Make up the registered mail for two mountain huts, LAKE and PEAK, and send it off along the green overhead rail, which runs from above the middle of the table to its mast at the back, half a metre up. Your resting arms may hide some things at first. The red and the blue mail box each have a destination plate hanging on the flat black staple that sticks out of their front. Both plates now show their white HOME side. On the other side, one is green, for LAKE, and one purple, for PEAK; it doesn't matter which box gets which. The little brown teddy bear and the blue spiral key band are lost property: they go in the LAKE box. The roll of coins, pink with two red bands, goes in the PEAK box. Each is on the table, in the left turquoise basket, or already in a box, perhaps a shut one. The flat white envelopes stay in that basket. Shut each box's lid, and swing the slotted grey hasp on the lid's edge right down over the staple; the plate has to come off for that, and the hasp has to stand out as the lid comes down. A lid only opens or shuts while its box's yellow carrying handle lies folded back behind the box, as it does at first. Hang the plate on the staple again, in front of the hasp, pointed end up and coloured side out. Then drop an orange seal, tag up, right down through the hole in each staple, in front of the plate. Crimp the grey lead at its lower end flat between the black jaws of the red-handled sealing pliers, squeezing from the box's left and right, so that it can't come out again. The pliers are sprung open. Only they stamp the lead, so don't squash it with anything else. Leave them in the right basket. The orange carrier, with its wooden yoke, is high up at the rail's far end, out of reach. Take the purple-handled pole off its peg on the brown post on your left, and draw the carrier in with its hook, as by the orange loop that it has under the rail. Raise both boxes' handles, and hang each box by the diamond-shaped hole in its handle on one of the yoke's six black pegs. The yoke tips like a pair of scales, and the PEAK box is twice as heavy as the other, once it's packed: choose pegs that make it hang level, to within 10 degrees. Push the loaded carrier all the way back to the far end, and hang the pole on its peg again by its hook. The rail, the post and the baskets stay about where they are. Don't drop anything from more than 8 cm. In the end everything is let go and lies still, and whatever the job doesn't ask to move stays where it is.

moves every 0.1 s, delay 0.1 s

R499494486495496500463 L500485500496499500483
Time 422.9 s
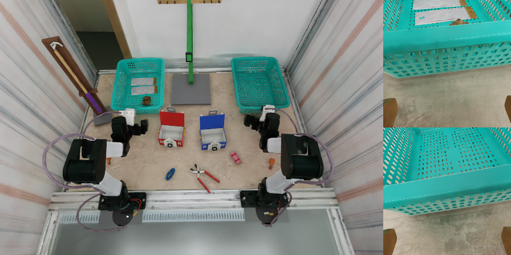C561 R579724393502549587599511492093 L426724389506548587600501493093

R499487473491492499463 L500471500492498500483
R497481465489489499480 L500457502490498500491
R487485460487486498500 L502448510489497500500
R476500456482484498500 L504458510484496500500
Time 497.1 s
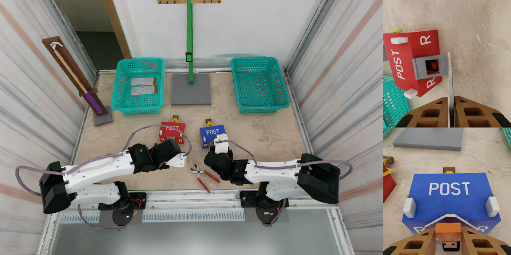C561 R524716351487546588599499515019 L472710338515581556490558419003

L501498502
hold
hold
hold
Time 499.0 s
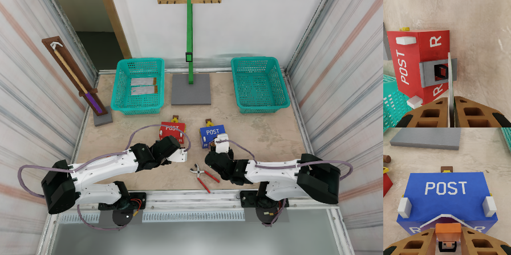C561 R525717352488546588599498515019 L472715345515579559493560421003

L504507504
L503506503
L503506502
L503506502
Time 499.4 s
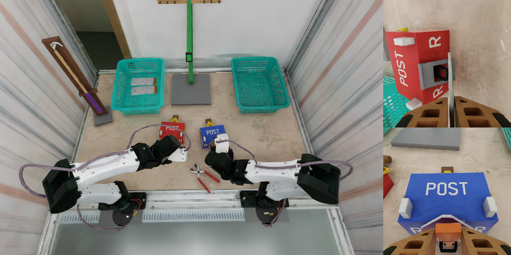C561 R525716352488546588599498515019 L473716345515580559493560420003

L503504501
L502503500
L501502499
hold
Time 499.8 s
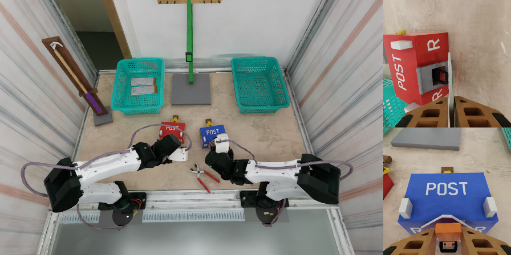C561 R525716352488546588599498515019 L473717346515580558492559420003

hold
hold
hold
R500502500 L499497499492499501500
R500505500 L498494498484499501500
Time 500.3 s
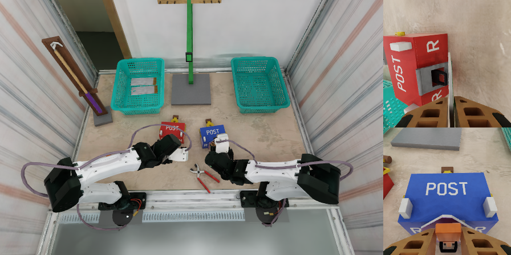C561 R524716352487546588599499515019 L473718346515582555492556418003

R500507500 L499493500478499502500
R501511500 L501493500476501502500
R502517499 L500498498473502503500
R503521499 L498501497472503503500
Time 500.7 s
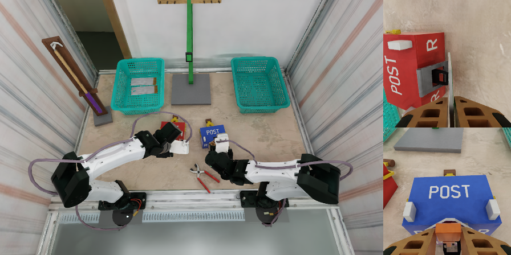C561 R524717352486545588599501515019 L474716350513592537495537407003

R503522499 L498500496473503503500
R502520499 L498500495476503502500
R501519499 L499499493479503502500
R502514499 L498499493482503502500
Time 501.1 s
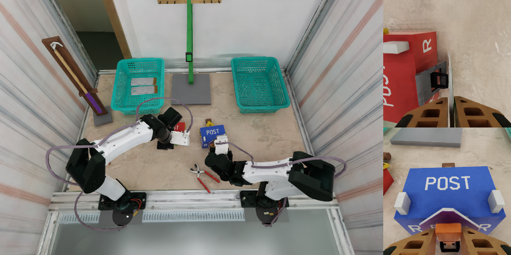C561 R524721352487545588599500515019 L474717352512598519494520402003

R502510499 L499499494484503502500
R502508499 L498500495485503502500
R502508499 L498499496487502501500
R502508499 L498497494490502501500
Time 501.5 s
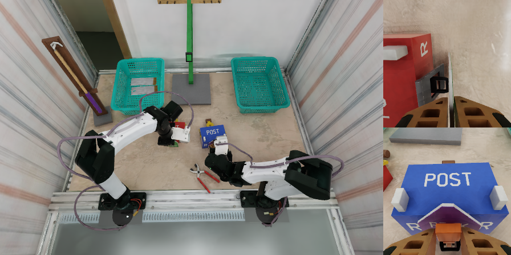C561 R524722352487545588599500515019 L474719354511599507493508401003

R502508499 L498496492493502501500
R502507499 L498495489494502501500
R502505499 L498496489494502501500
R502503499 L498496489494501501500
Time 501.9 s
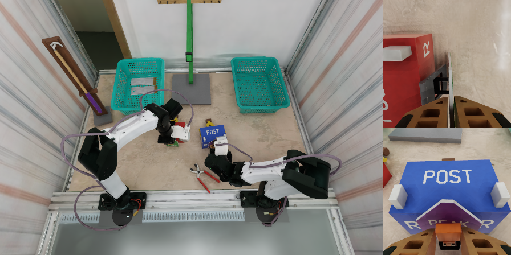C561 R524723352487546588599499515019 L474719355512599506493507401003

R501502499 L498495489494501501500
L498496490495501502500
L498497492496501502500
L498500495497500502500
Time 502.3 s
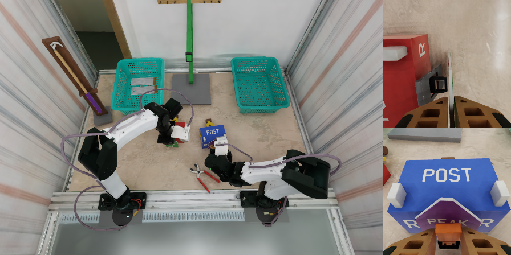C561 R524723352487546588599499515019 L474717353511599503492504400003

L498501496
L499501498
hold
hold
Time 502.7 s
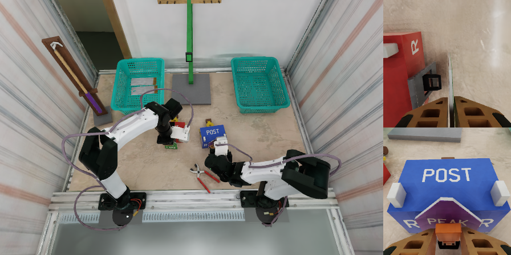C561 R524723352487546588599499515019 L473718352510599500492501400003

hold
R501502500 L502501504
R501504500 L504501507500498499500
R501503500500500500515 L504501509
R500502500501499500515 L503501509
R500499500501500501510 L501500509
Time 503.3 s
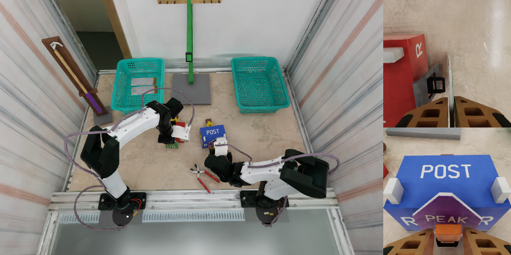C561 R525725351488547588599497515033 L475718354510599500492501400003

R498497501 L500500509
R498490488501498502540 L499500509
R499485474500497501540 L499500509
R501479462499496501526 L499500510
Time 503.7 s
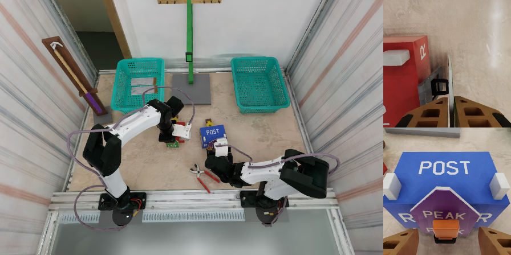C561 R523724346483548586598498520073 L475718355510599499493499400003

R506482472500500500506 L499500510
R505489476497497496500 L499500509
R501495476494492493500 L499500508
R494497470491485493500 L499500507
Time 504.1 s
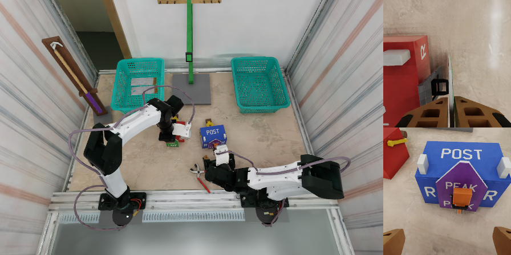C561 R524722338479551583596496527077 L475718355510599498493499400003

R487498467488482494500 L499500507
R485501466487479493500 L500500506
R484503465486478492500 L501500505
R484502466487477492500 L501500505
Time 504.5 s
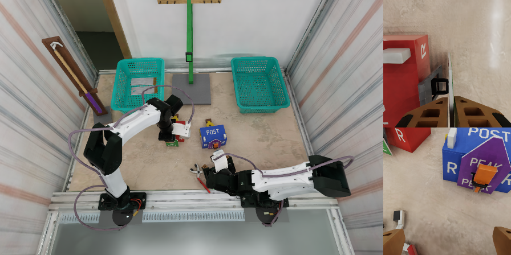C561 R520724329468562572590495544077 L475718356510599499493499400003

R485500469488479493500 L501500504
R486498472490481495500 L501500503
R489496480493486497500 L500500502
R490494482494488498500 L500500502
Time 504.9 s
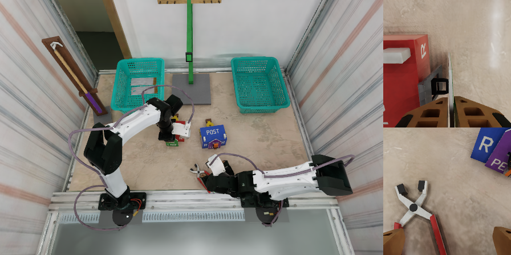C561 R518727321462572558580495560077 L474718356510599499493499400003

R489492484495489499500 L500500502
R489491485495490499500
R489491486495490500500
R490492486496490500500
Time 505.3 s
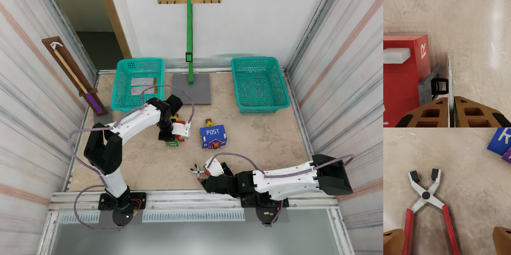C561 R516727318460575552576496565077 L475718356511599499493500400003

R490493486496490500500
R490492486496491500500
R491491489497493500500
R492490492498495501500
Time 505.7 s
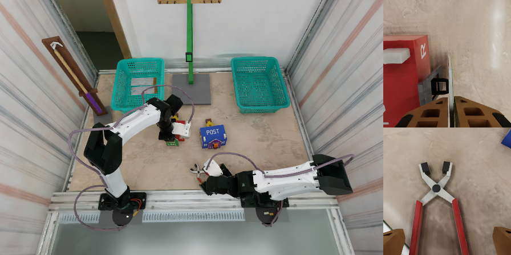C561 R515728316458578547572497569077 L475718357511599499493500400003

R493490494499496501500
R494491495500496501500
R494491495500497501500
R494490496500497501500
